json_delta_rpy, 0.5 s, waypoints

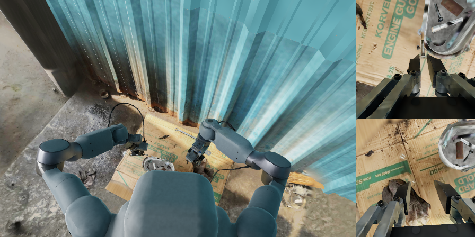R 382 -64 161, -34 24 -91, 57 82 0, 39. L 444 213 112, 1 -31 -95, -100 -1 0, 12. Camera -16 -6 1479, 46 2 -89, 7 -100 1

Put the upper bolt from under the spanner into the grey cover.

{"right": {"rotation": {"roll": 0.1, "pitch": 0.1, "yaw": -0.1}}, "left": {"position": {"x": -62.5, "y": -79.9, "z": -58.2}, "rotation": {"roll": 5.8, "pitch": 0.1, "yaw": 12.6}, "grip": 0.00}}
